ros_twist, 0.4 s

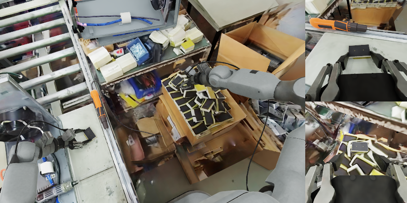R 655 -305 19, 53 20 -82, 37 -93 1, 86. L 567 294 13, 19 -68 -71, -96 -27 0, 63. Camera 164 103 1012, 40 -18 -90, -40 -91 0

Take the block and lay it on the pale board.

right_twist: {linear: {x: 0.006, y: -0.016, z: -0.015}, angular: {x: 0.02, y: 0.00, z: -0.07}}
right_gripper: {position: 0.086}
left_twist: {linear: {x: -0.001, y: 0.000, z: -0.001}, angular: {x: 0.00, y: 0.00, z: 0.00}}
left_gripper: {position: 0.053}
